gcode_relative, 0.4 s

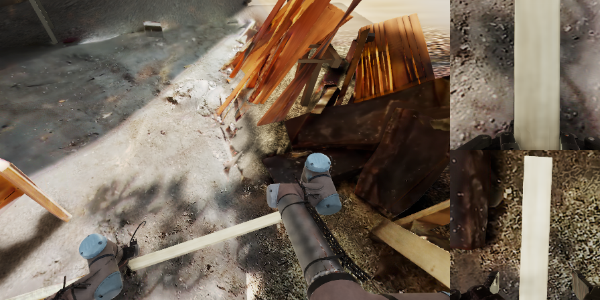R 467 -480 253, 0 -8 -100, -98 -21 2, 87. L 332 277 109, 1 -8 -100, -99 -17 0, 41. Camera 53 -91 1130, 66 -7 -75, -11 -99 0

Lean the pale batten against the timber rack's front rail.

T1 G91 G1 X-8.4 Y2.0 Z99.8 A0.1 B-1.4 C-3.1 S87.1
T2 G91 G1 X18.0 Y-13.5 Z35.9 A-2.4 B-0.2 C0.9 S0.9
